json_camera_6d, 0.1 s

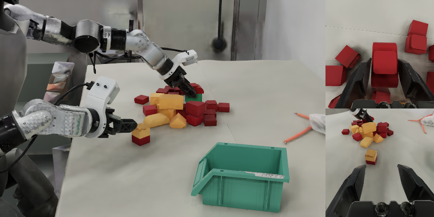R -86 31 995, 53 5 84, 81 24 -53, 51. L 86 -47 1340, 68 62 41, 19 39 -90, 41. Camera 516, 0 -92 -39
{"right": {"position": [-0.086, 0.031, 0.995], "rotation": [0.231, -0.969, -0.087, 0.813, 0.241, -0.530], "gripper": 0.051}, "left": {"position": [0.086, -0.047, 1.340], "rotation": [0.713, -0.687, -0.143, 0.190, 0.385, -0.903], "gripper": 0.041}}

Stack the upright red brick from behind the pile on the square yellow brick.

{"right": {"position": [-0.086, 0.031, 0.995], "rotation": [0.232, -0.969, -0.084, 0.813, 0.241, -0.530], "gripper": 0.052}, "left": {"position": [0.086, -0.049, 1.340], "rotation": [0.711, -0.688, -0.144, 0.193, 0.388, -0.901], "gripper": 0.041}}
